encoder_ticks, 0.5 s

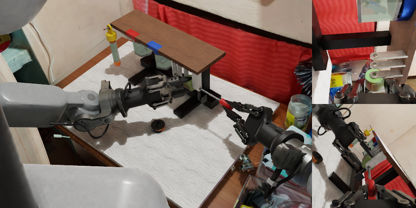R joints 45 -19 -108 124 9 18 3, 447 -234 159, 79 59 -16, 46 -40 79, 15. L joints 160 60 -92 -81 -157 14 41, 523 -142 158, 24 -97 10, -9 9 99, 35. Camera -123 -199 736, 69 16 -70, 12 -99 -12
2564,1834,818,3455,2145,2255,2086,15,3874,2730,1002,1122,257,2211,2517,35

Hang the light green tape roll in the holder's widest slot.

2575,1871,800,3455,2155,2233,2111,0,3874,2730,1002,1122,257,2211,2517,28
